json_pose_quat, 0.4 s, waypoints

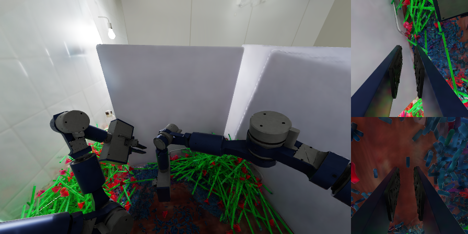R 417 53 22, -1 -2 -100, 100 7 -1, 17. L 515 166 197, 45 -48 -75, -87 -3 -50, 14. Base. Camera 111 0 596, 87 3 -49, 2 -100 -1
{"right": {"position": [0.417, 0.053, 0.022], "rotation": [0.005, 0.684, 0.730, -0.009], "gripper": 0.017}, "left": {"position": [0.515, 0.166, 0.197], "rotation": [0.005, -0.625, 0.697, -0.351], "gripper": 0.014}, "base": [0.000, 0.000, 0.000]}

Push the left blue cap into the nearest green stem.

{"right": {"position": [0.416, 0.056, 0.020], "rotation": [0.004, 0.684, 0.730, -0.009]}, "base": [0.000, 0.000, 0.001]}
